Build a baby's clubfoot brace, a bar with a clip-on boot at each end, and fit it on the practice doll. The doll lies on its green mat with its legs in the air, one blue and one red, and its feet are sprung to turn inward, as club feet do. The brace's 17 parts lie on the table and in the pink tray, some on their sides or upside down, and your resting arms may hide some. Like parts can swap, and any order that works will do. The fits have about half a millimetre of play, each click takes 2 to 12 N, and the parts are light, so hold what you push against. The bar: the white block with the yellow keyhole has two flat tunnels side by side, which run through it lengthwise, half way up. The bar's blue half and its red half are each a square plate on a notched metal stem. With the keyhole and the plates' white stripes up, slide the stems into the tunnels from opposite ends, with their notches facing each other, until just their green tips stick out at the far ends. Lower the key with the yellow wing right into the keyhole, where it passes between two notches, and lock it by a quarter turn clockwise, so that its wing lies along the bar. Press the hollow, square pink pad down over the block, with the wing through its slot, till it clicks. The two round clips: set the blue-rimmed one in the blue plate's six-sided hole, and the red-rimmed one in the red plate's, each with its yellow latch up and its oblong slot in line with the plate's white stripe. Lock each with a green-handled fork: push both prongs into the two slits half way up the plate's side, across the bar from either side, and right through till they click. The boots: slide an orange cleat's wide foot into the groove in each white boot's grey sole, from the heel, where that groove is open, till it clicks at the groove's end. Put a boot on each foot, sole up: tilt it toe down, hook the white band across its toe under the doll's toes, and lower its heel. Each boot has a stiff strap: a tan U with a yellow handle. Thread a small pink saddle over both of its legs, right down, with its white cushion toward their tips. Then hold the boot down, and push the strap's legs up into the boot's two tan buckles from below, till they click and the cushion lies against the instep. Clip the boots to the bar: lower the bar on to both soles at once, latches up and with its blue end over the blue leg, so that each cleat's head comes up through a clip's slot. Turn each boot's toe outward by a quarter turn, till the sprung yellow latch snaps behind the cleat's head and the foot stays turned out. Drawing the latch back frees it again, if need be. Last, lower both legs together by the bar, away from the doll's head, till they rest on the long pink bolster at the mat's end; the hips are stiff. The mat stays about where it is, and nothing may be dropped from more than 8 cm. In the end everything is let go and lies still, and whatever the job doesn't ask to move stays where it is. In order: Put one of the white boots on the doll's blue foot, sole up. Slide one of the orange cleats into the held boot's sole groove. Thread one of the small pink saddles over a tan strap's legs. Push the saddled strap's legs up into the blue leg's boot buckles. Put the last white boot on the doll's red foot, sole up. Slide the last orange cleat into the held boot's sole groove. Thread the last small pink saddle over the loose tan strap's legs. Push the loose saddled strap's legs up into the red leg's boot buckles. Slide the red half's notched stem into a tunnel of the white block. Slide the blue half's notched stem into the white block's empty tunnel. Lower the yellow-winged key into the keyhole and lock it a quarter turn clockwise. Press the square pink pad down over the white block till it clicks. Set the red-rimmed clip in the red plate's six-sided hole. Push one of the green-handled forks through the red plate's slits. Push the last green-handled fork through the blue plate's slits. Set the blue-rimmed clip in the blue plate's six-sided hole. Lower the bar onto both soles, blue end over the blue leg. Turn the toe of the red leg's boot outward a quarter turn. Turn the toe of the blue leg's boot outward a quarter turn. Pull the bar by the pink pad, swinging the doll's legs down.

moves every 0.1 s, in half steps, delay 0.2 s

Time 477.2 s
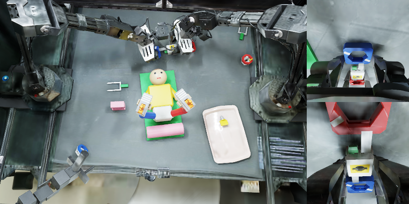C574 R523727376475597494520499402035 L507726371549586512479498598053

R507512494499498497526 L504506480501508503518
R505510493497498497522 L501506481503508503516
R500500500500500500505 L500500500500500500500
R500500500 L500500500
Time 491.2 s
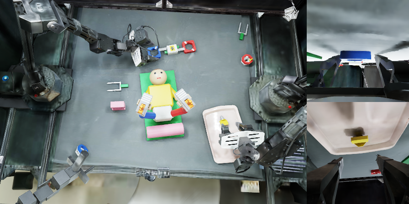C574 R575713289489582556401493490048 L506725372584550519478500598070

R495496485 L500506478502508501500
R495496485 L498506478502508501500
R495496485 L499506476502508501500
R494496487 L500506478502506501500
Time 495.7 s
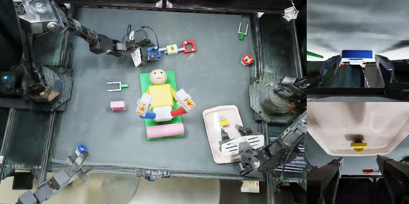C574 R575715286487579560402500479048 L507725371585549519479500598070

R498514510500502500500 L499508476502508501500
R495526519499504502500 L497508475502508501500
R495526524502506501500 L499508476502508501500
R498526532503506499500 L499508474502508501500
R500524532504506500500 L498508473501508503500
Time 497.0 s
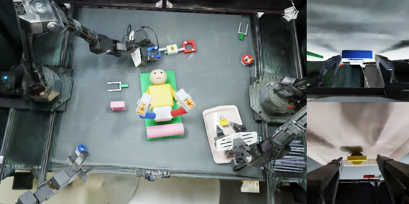C574 R573723290487579560402499481048 L507725371585549519479500598070

R504506517 L499506474502508501500
R506504517 L499506476502508501500
R504504517 L499508476502506501500
R504502517 L499506476502506501500
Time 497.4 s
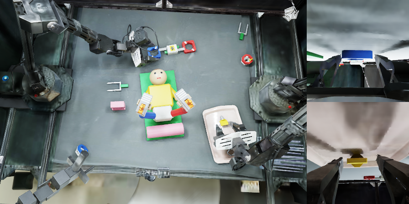C574 R573724291487579560402499481048 L507725371585549519479500598070

R504504517 L499506474502508501500
R505504515 L499508474502508501500
R505502515 L499508474502508501500
R505502515 L498508471501510503500
R505502515 L499508474502510501500
R505502515 L499506476504508501500
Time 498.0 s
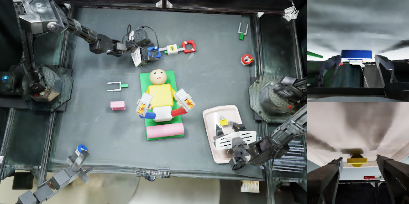C574 R573724291487579560402499481048 L507725371585549519478500598070

R505502515 L499506476502506501500
R505504515 L499506476502506501500
R504502512 L499506474504508501500
R501502509 L500506472504510501500
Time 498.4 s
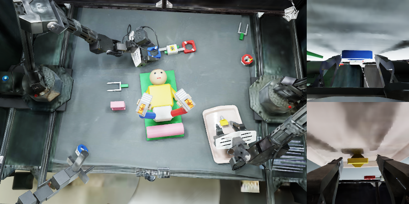C574 R574724291488579560402499481048 L506725371585549519478500598070

R500500504 L500508472504510501500
R500500504 L499506474502508501500
R500500504 L499508474502508501500
R500500504 L499506474502508501500
R502502505 L499506474504510501500
R500500504 L499506474504508501500
R501500503 L499506474502508501500
L499508474502508501500
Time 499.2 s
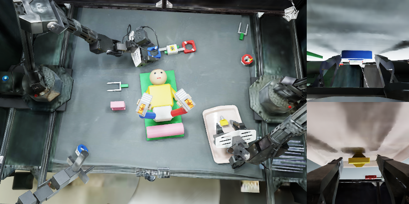C574 R574724292488579561402499482048 L506725371585550519478500598070

L499506474502510501500
R499500502500500500460 L499506474504508501500
R499500502500500500460 L499506474502508501500
R501500503500500500466 L499506474502508501500
R501500503500500500471 L499506474502508501500
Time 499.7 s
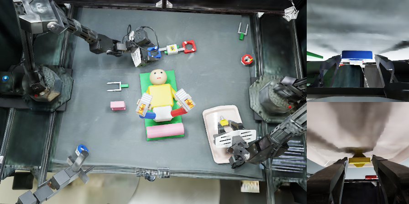C574 R574724293488579561402499482032 L506725371585550519478500598070

R500502500500500500471 L499506474504508501500
R500500500499500502471 L499506474504508501500
L499506474502508501500
L500506472502510501500
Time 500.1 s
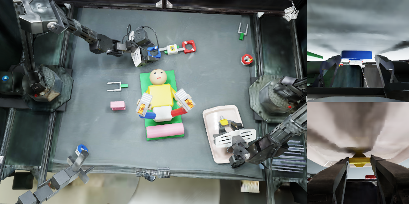C574 R574724293488578561402499482029 L506725372585550519478500598070

L500506472502510501500
L501506475502508501500
L499506476502508501500
L499506476502508501500
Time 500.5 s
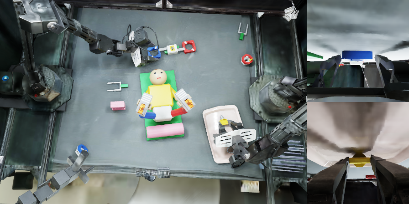C574 R574724293488578561402499482029 L506725371585550518479500598070

L501504477503508499500
L501506475502508501500
L501506475502508501500
L501506477502508501500
L499506476502506501500
L499506476502506501500
L499506476502508501500
L499506474502508501500
L499506474504508501500
R497470497 L501504475504508501500
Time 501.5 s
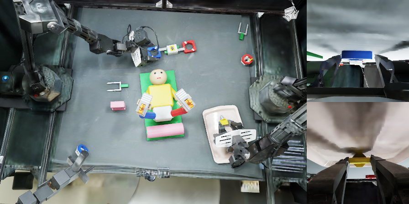C574 R574724293488578561402499482029 L506725371585550519478500598070

R499442497 L499506474502508501500
R497422503489506500490 L501504475503510499500
R494418504477514504490 L502504473503510499500
R493432508467520507490 L501504475503508499500
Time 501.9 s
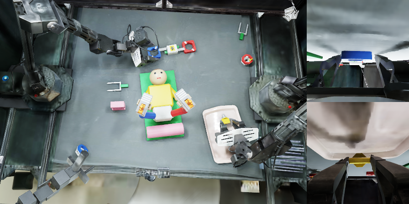C574 R575719294489579561402499482029 L506725371585550519478500598070

R493446512465522508490 L499506476502508501500
R494456515464522510490 L499508476502508501500
R496460516466522510490 L499508476504508501500
R496464516466522510490 L499508474502508501500
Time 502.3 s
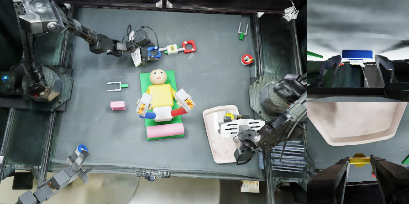C574 R574707295491588546400493494029 L507725371585549518479500598070

R494466515466522510490 L499508476502508501500
R490470515466524510490 L499508476502508501500
R484476513467524508490 L499508476502508501500
R479482511469526507490 L499508476502508501500
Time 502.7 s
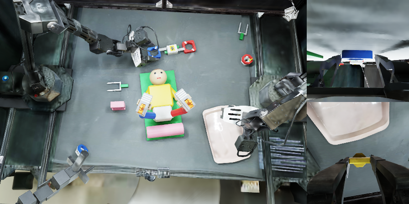C574 R573700298489596527401486510029 L507725371585549519479500598070

R472484511469528507490 L499508474502508501500
R459488512470530505490 L499508474504508501500
R449492515471532504490 L499508476502506501500
R435492518470532505490 L497508475502508501500
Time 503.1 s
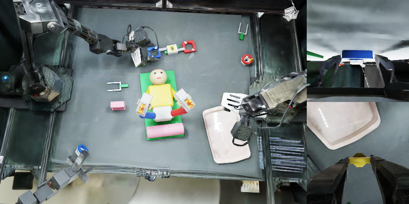C574 R570697301488599511405485528029 L507725371585549518479500598070

R427494521470532505490 L499506474504508501500
R422494530473534509490 L500508472504508501500
R421492538474534511490 L499508474502508501500
R422492547476534512490 L498508471502510501500
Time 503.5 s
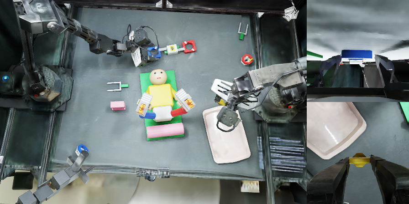C574 R562696305486599496413490547029 L507724372585549519478500598070

R423492554478534513490 L498508473502510501500
R442492539484524509490 L498508473501508503500
R445492541486522509490 L498508473501508503500
R440494550487524512490 L499508476502508501500
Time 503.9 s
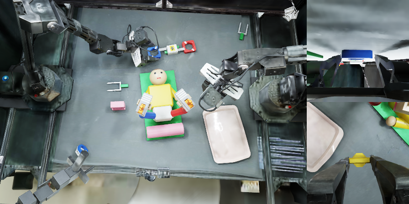C574 R551696313479597487424492565029 L507724371585549519479500598070

R442492550489524513490 L499506474502508501500
R443494559489524513490 L499506476502508501500
R443494564489522513490 L499506476502508501500
R443494568489524513490 L499506476502508501500
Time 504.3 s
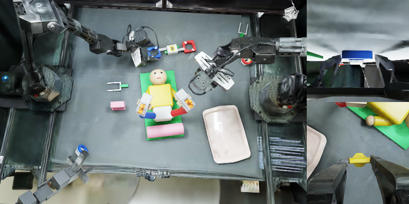C574 R544696321472594483434494575029 L506725371585550519479500598070

R444496573490524513490 L499506476502506501500
R445498575491524512490 L499506474502506501500
R450500573494522510490 L499506474502508501500
R452504574494520510490 L500506472502510501500
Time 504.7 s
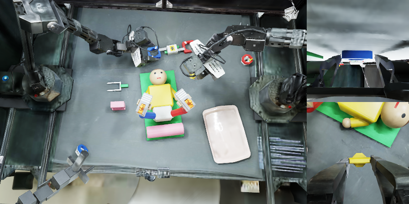C574 R537696332464592482445495583029 L506725371585549519478500598070

R451506575494520510490 L500506472504510501500
R455506571495518509490 L499506474502508501500
R460508575495518509490 L499508474502508501500
R459514576495518509490 L499506474502508501500
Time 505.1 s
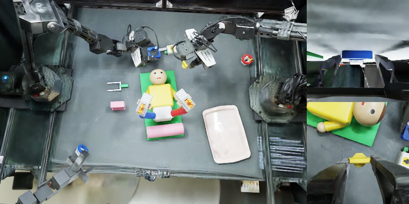C574 R530698344458589483455496589029 L506725371585550519479500598070

R462510575496518509490 L499508474502508501500
R468510578496518509490 L499506474502508501500
R469512580496518509490 L499506474502508501500
R472512577497518507490 L499506474502508501500
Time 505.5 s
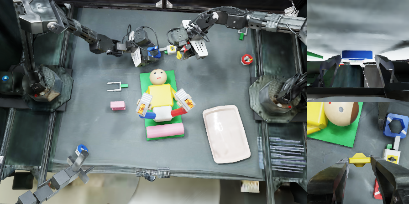C574 R526701355454588485465498594029 L506725371585550519479500598070

R477512570499516508490 L499506474502508501500
R479510558499512508490 L499506474502508501500
R482508551499510508490 L499508474502508501500
R484506545500508506490 L500506478502506501500
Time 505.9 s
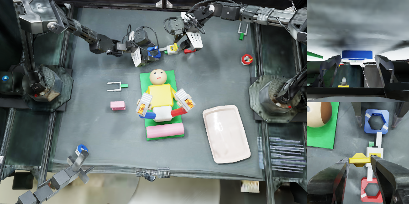C574 R523705366451586487474499596029 L506725371585550518479500598070

R485502539500508504490 L500504485
R487496529500506504490 L500504489
R487498523502504505490 L499504491
R488502519500504504490 L499504491
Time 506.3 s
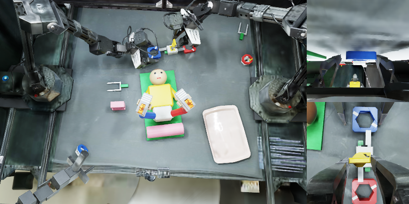C574 R522707371449585488477500597029 L507725369585549517480500598070

R489508517 L499504491
R489508517 L499502491
R491508518 L499504491
R492502516 L498504493
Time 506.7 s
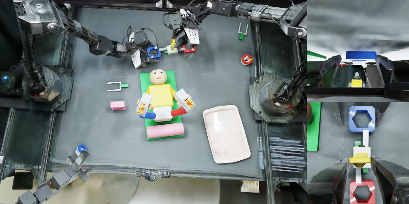C574 R522709372449585489479500598029 L507725369585549517480500598070

R492498514 L498504493
R492494514 L498504493
R493494512 L498504493
R493494512 L500504494
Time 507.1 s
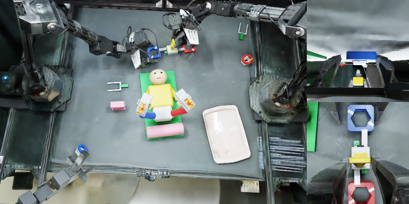C574 R522710373449585489479500598029 L506725369585549517481500598070

R491492512 L498502493
R493494512 L498502493
R493492512 L498504493
R493494512 L500502494
R493494512 L500504494
R491494512 L499504491
R494494510 L498504493
R495494509 L498504493
R495496507 L499504491
R494494504 L498504493
R496496505 L500502494
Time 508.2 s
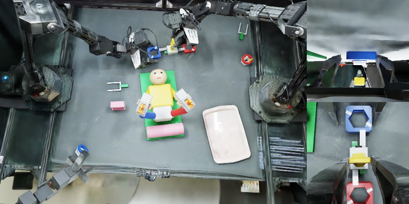C574 R521710374448585489479500598029 L506725369585549517481500598070

R496494505 L500504494
R496496505 L498504493
R496496505 L500502494
R496496505 L498504495
R496496505 L498504495
R496496505 L500502494
R496496505 L498504493
R496496505 L500504494
R496496505 L500502496
R496496505 L500504494
R497500503 L500502500
R499504502501502503490 L500500506503500503500
R502506501 L499498513
R503510497 L500496515503496503500
R507514494499502502490 L500496515
